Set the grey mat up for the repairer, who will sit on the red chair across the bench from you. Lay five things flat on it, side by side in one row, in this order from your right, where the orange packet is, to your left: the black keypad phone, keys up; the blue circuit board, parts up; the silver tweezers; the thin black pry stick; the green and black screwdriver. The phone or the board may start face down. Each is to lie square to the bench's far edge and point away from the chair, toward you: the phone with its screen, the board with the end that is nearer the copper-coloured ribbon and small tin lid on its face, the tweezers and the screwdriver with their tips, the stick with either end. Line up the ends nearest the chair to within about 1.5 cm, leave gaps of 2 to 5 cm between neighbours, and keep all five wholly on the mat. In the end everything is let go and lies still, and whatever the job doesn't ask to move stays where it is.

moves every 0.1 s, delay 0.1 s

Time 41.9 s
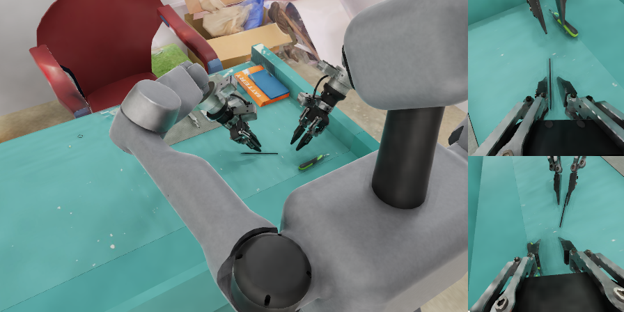C546 R548711464449576460459520589035e650614445 L519716471564577499498501400020e458621390

R527504482498486501500
R517505490499493500500 L498500500
R508503497e503505499
R503502499 Le498506499
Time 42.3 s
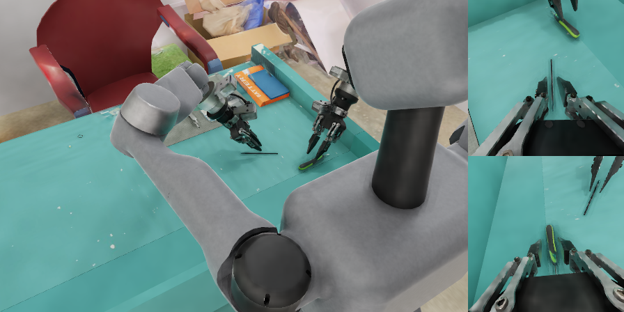C546 R556713459455575452447521582035e652615443 L519715471564577499498501400020e457623390

Le498506499
hold
hold
hold
